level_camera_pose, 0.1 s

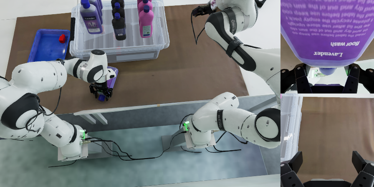R 317 733 703, -8 87 49, 99 2 12, 88. L -260 1091 371, -11 90 -41, 97 0 -25, 70. Camera 1110, -1 94 35, 100 1 0
R579683426492587549599502512088 L435773343489590459597500475070

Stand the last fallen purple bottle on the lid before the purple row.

R579683426492587549599503512088 L435773342489591459597500475070
